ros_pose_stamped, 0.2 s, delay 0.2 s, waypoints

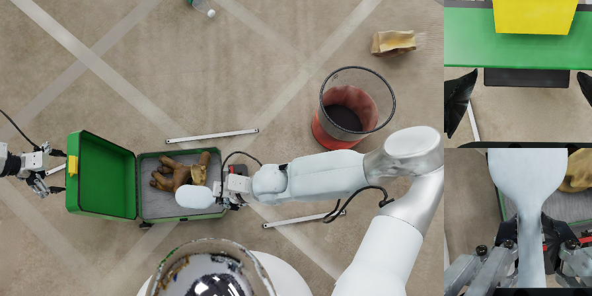R 332 -24 175, 10 45 -89, 98 -20 0, 22. L 418 383 329, 0 -62 -78, -100 0 0, 92. Camera 99 -10 1425, 30 -3 -95, -10 -99 0
right_pose: {position: {x: 0.3321, y: -0.0243, z: 0.1753}, orientation: {x: -0.754, y: -0.613, z: -0.183, w: 0.147}}
right_gripper: {position: 0.0218}
left_pose: {position: {x: 0.4178, y: 0.3825, z: 0.3289}, orientation: {x: 0.667, y: -0.669, z: 0.232, w: 0.233}}
left_gripper: {position: 0.0918}

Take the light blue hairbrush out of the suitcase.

right_pose: {position: {x: 0.3081, y: -0.1695, z: 0.1789}, orientation: {x: -0.841, y: -0.488, z: -0.204, w: 0.116}}
right_gripper: {position: 0.0078}
left_pose: {position: {x: 0.4176, y: 0.3826, z: 0.3288}, orientation: {x: 0.665, y: -0.671, z: 0.231, w: 0.232}}
left_gripper: {position: 0.0919}
